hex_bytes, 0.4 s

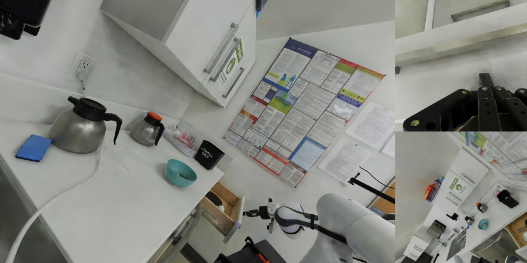R 639 446 935, -48 76 44, -68 -1 -73, 1. Camera 381, 9 15 98, 85 -53 0

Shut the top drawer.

6868B492B8087F87FCFF6
